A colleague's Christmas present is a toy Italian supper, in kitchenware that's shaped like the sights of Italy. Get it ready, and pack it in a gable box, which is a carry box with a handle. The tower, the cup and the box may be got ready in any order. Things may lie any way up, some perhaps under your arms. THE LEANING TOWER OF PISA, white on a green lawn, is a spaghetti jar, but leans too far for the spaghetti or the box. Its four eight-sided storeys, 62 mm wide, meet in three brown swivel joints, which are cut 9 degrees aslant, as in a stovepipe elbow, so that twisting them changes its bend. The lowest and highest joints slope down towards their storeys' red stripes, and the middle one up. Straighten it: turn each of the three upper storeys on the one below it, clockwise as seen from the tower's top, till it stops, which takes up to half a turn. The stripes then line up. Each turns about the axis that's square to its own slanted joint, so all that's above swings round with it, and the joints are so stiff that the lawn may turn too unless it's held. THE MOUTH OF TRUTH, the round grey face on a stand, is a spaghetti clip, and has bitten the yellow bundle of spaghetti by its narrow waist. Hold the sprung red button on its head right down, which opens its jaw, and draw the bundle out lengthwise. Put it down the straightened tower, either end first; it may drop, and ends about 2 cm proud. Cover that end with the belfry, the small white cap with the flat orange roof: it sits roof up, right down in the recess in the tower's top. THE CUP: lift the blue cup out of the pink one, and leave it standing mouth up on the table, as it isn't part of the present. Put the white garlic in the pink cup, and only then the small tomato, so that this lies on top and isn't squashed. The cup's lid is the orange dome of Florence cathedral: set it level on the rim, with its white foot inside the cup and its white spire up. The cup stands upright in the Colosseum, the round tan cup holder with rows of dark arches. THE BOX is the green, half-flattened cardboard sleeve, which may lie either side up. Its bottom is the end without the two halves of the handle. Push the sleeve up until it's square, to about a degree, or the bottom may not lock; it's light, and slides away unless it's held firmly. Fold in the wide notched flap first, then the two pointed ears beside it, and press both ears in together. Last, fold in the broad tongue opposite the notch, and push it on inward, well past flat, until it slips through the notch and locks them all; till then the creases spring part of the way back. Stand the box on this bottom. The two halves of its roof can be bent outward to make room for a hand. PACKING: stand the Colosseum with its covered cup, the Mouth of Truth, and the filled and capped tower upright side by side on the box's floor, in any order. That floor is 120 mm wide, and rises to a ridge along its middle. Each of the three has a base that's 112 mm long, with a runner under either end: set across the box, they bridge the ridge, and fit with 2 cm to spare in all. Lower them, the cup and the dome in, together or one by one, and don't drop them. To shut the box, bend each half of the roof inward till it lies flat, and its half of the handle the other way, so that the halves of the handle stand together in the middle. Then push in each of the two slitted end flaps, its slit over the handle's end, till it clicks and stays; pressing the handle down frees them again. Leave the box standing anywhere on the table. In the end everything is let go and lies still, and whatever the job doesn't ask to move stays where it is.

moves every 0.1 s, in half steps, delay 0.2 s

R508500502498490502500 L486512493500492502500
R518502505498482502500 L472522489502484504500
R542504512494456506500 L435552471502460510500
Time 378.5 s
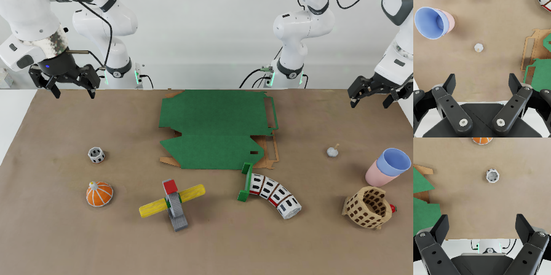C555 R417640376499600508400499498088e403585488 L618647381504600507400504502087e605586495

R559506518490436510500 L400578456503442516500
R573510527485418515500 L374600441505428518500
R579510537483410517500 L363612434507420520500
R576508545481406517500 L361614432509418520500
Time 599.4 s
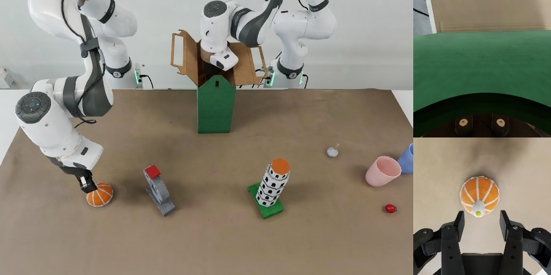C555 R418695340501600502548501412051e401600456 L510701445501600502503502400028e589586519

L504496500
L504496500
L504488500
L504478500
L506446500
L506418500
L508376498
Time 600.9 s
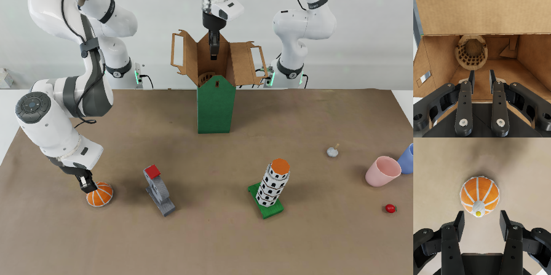C555 R418695340501600502548501412051e401600456 L510652447501600501504501400028e593588532

L625454423
L664490404500498496517
L682508401498496496517
L688522405496496494516
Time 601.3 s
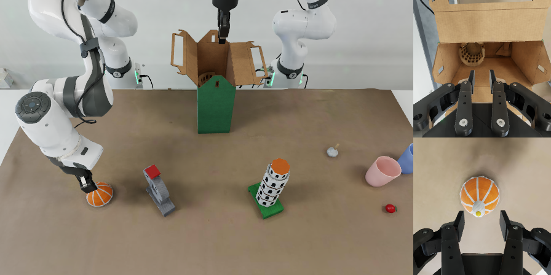C555 R418695340501600502548501412051e401600456 L521639440498600503503503400028e595587532

L690530413496496492505
L685544417494496492500
L679554417494498494500
L675574417494498494500
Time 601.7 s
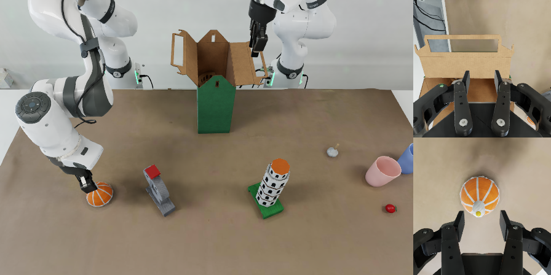C555 R418695340501600502548501412051e401600456 L546640427497600504505504400045e597587533

L671586419494498494500e496498488
L665602423496498492500e497496478
L661612426496498492500
L655622428498498492500
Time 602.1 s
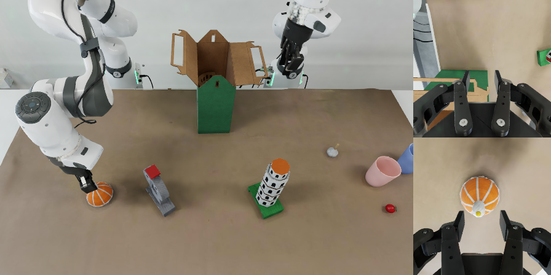C555 R418695340501600502548501412051e401600456 L570649415496600501507502400045e597587532

L649632428500500492500
L643640428502500492500
L639646427502500492500
L637648429504500492500
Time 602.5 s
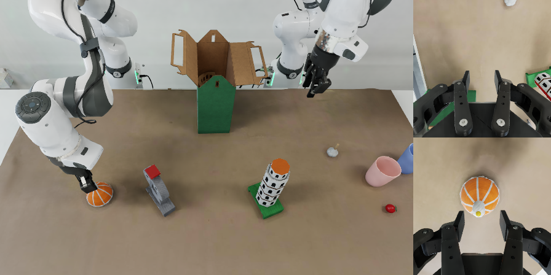C555 R418695340501600502548501412051e401600456 L590665406497600499510499400045e598586526

L637650431504502494500
L633646433504502494500
L631644435504502494500
L606620448504502492500
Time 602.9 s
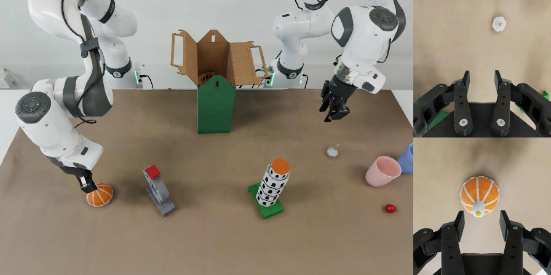C555 R418695340501600502548501412051e401600456 L609684397496600499512499401045e601585514

L584596459504504492500
L553560470504504492500
L535534479502506492500
L525518485502506492500
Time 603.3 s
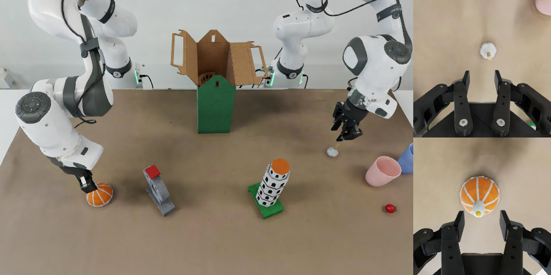C555 R418695340501600502548501412051e401600456 L620698391496600500513500401045e605585502

L522516491502506492500
L522518493502506494500
L522520495502506494500
L518520495502504494500
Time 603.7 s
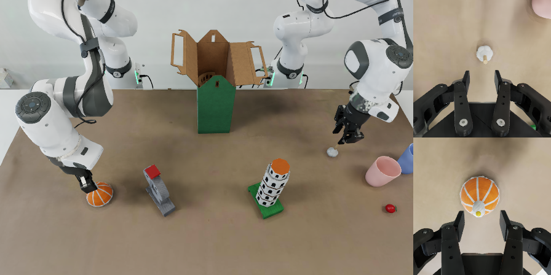C555 R418695340501600502548501412051e401600456 L621698390497600499512500401045e605585500

L514516495
L506512494
L502504494
hold
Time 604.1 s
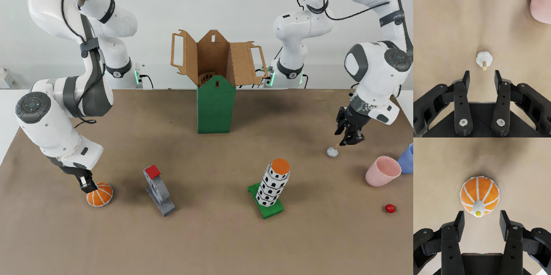C555 R418695340501600502548501412051e401600456 L623701390500600500510500401045e606586499

L500496500
L500496502
L500496504
L500498504
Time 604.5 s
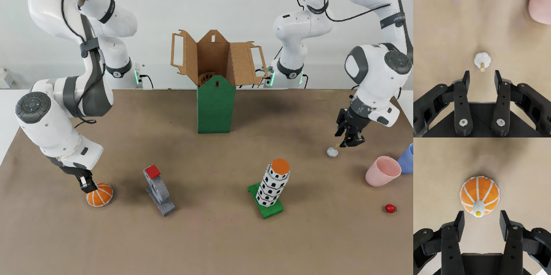C555 R418695340501600502548501412051e401600456 L623701389500600500510500401045e606586497

L500498504
L498498504
L498498504
L498498504
L498498504
L498498504
L498498504
L498498504
L498498504
L498498504
L498506504
L498512504
L498532504
L498550502
L500554500
L500552496
L500540492
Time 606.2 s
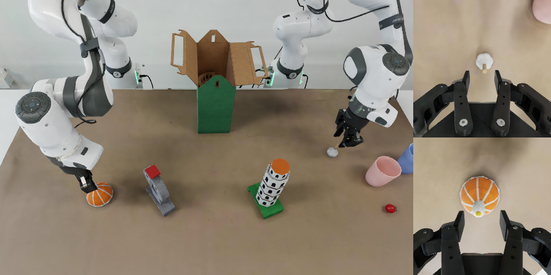C555 R418695340501600502548501412051e401600456 L623704391500600500510500401045e606586497

L500528488
L500520488
L500516488
L500516488
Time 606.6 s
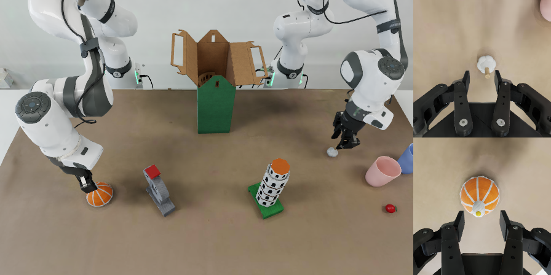C555 R418695340501600502548501412051e401600456 L623707391500600501510501401045e606586496

L500516488
L500514488
L500512492
L498506492
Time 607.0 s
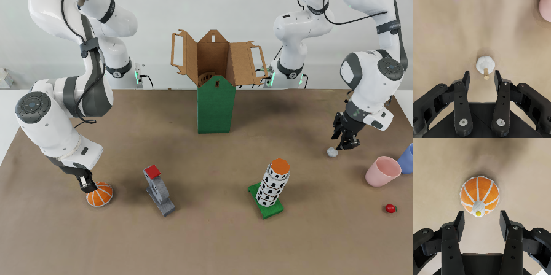C555 R418695340501600502548501412051e401600456 L624708391500600500511500401045e607586495

L498500494
L498496494500500500460
L500494496500500500460
L500496500500500500460
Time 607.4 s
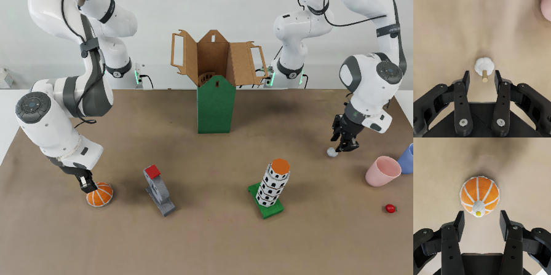C555 R418695340501600502548501412051e401600456 L623710390500600500511500401045e607587494

L500498502502500500470
L500500504502500500485
L500500504502500500491
L500500504502500502491
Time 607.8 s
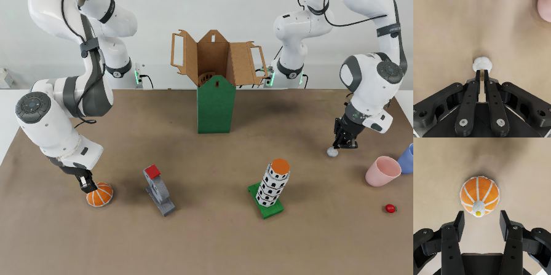C555 R418695340501600502548501412051e401600456 L624709389500600500511500401009e607587494

L500500504502500502491
hold
hold
hold
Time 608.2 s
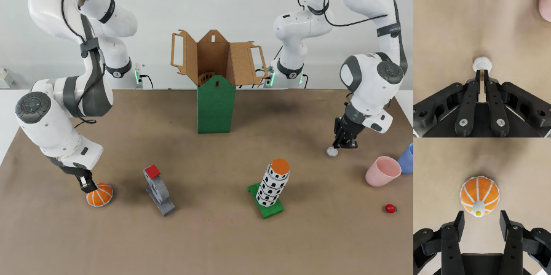C555 R418695340501600502548501412051e401600456 L623709390500600501511501401009e607587494

hold
L500490498
L500480498
L512446488500506500491
L527416479498510500491
L547382464498518500491
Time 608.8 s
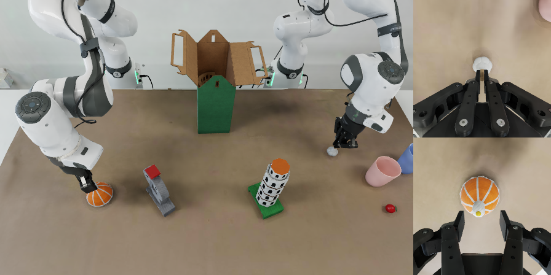C555 R418695340501600502548501412051e401600456 L624708389500600501511501401009e607587494

L566360455498526500491
L580354447498530500491
L586356443498532500491
L597384430498534500491
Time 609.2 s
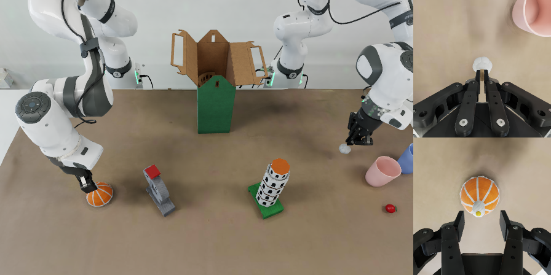C555 R418695340501600502548501412051e401600456 L631690382500600501502501400009e608587493

L608412414500536500491
L610474402500536500491
L612524398502534500491
L585554415502528500491
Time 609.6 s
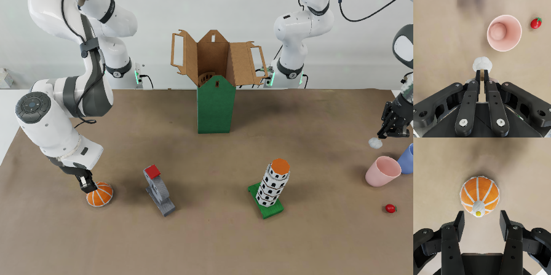C555 R418695340501600502548501412051e401600456 L646672373500600499487499401009e612589488

L561558436502522500491
L534534461502516500491
L517508477498510500491
L508488488496508498491
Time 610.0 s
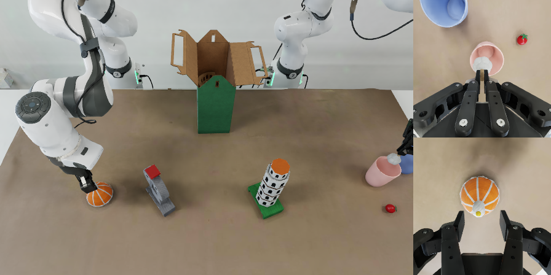C555 R418695340501600502548501412051e401600456 L656682364499600502478502403009e617594476

L506482496496508498491
L504484500496508498491
L504488502498508500491
L502490504
